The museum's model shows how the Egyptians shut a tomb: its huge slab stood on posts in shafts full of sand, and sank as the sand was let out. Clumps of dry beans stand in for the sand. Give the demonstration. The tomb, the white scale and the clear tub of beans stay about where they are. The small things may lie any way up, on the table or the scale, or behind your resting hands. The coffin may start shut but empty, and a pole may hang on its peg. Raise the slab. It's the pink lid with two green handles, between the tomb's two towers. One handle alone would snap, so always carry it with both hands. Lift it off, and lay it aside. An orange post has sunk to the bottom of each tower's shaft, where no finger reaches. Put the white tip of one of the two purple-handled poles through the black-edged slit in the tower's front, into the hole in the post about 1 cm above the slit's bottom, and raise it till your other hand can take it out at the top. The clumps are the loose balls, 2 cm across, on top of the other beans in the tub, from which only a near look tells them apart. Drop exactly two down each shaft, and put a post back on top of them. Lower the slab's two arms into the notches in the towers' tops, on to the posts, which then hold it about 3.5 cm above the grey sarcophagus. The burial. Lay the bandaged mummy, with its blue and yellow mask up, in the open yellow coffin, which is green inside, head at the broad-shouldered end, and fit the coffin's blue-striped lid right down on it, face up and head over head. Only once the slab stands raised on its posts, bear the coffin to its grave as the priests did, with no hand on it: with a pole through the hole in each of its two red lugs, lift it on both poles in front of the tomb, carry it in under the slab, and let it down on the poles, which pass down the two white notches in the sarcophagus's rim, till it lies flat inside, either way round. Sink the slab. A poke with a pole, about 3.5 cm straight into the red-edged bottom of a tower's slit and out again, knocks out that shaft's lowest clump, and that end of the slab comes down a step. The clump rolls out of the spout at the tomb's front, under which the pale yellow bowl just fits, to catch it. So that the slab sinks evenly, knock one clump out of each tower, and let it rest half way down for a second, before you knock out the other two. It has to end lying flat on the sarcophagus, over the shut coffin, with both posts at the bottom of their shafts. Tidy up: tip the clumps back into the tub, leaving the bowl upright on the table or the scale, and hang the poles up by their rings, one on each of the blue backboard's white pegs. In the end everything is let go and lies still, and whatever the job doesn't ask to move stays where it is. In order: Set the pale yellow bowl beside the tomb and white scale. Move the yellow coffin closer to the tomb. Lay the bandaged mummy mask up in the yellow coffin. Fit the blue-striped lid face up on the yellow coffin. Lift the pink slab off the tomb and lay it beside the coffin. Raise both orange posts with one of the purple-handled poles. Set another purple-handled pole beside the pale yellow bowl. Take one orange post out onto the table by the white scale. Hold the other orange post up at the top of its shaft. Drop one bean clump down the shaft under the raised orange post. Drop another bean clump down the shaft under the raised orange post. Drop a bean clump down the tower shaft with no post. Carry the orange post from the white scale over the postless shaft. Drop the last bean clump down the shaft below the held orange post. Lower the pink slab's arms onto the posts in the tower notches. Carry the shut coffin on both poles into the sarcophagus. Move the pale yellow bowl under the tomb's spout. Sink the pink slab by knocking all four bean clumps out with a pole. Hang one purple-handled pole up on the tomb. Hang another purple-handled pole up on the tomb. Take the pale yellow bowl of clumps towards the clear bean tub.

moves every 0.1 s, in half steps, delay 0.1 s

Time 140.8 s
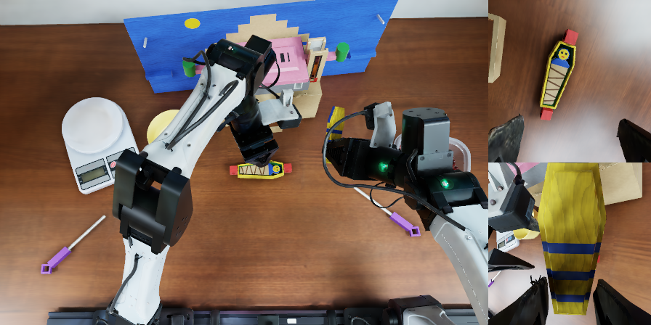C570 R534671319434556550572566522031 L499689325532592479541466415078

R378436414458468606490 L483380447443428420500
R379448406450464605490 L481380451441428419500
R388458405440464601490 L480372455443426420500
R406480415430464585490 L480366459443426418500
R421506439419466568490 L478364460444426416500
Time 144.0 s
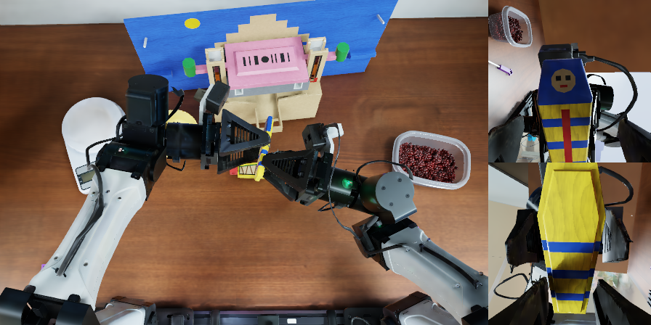C570 R504652302404486525487599506031 L504652309599513500513401494078

L503506514496492505500
L500506515498492504500
L501502513501492503500
L499504513501494503500
L499504513500494504500
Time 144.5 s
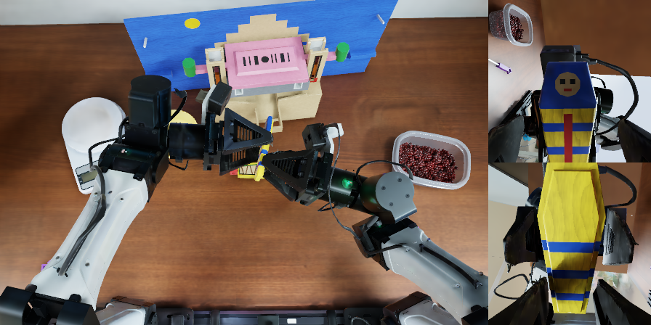C570 R504652302404486525487599506031 L505652309599513501513401498078

L500502511503494503500
L501500509504496502500
L500498506
hold
hold
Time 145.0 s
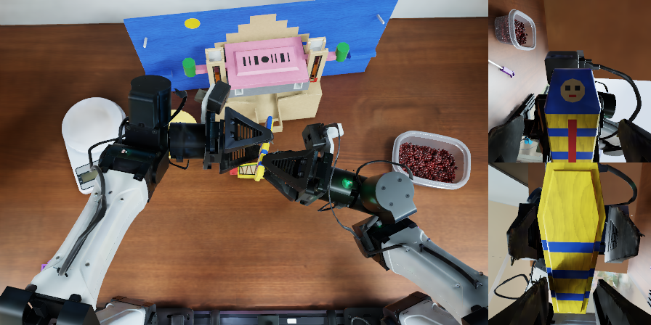C570 R504652302404486525487599506031 L505653310599515503515401498078

hold
L500498500500500500460
L500498500500500500460
L499498502502500501460
L499498502502500501461
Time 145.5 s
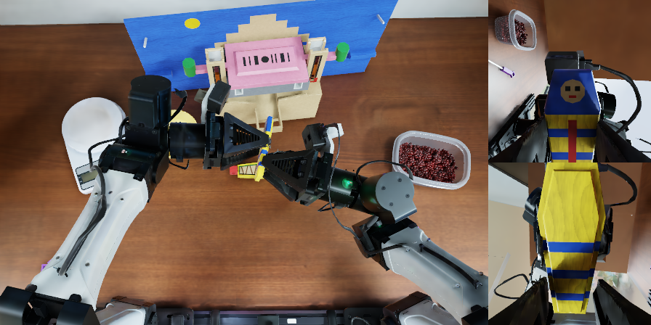C570 R504652302404486525487599506031 L505653310599515503515401498038

L499498502502500501464
L499498502502500501464
L499498502502500501464
L499498502
hold
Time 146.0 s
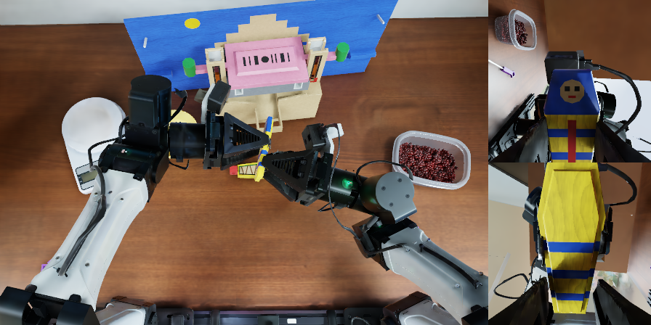C570 R504652302404486525487599506031 L505653310599515503515401498037

hold
hold
R499500502500500500530
R499500502500500500530
R499500502500500500524
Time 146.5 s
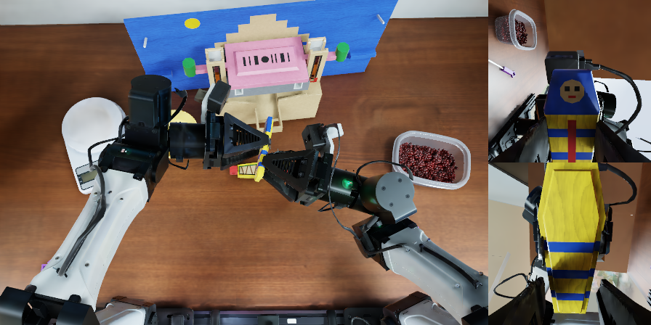C570 R504652302404486525487599506059 L505653310599516503516401497037

hold
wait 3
R519502497
R538506492
R556512485
R567514476
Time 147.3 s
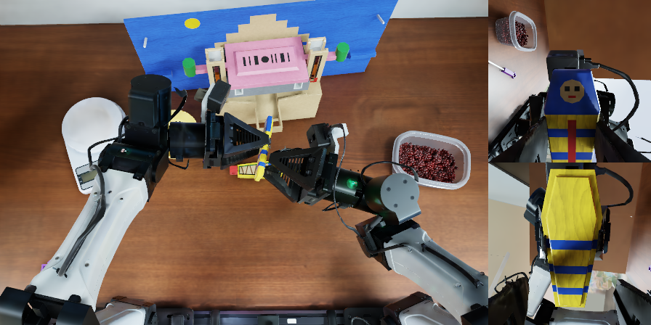C570 R507653302404486525487599507060 L505653311599516504516401496037

R547506476496496498500 L498522504511514511490
R521506481494494498500 L497544507525528523490
R506502485494494500500 L496566520561548534490
R504504491494496500500 L495580528596564536490
R505504493494498500500 L491596531610578544490
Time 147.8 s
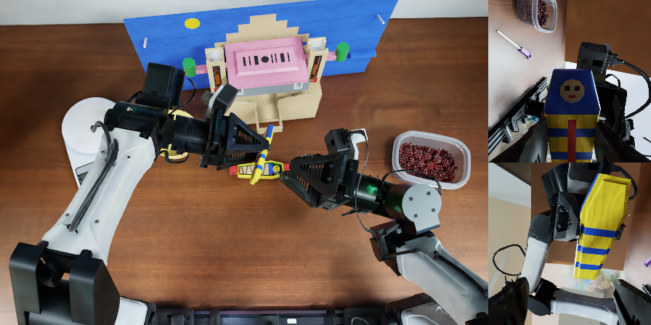C570 R514653300404486524487599508060 L504660310595529490530405503037

R506504496 L489614532613588552490
R503502497 L486628529609594556490
L481630525599592559490
L475622524585584562490
L471616523577578565490
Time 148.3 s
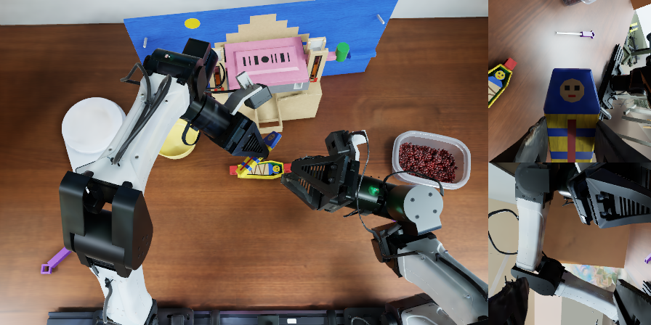C570 R514654299404486524487599506060 L503680318566571475540439432037

L470618524570574566490
L468618530567572567490
L466620525560568569490
L461624516553562570490
L470614505533544555490
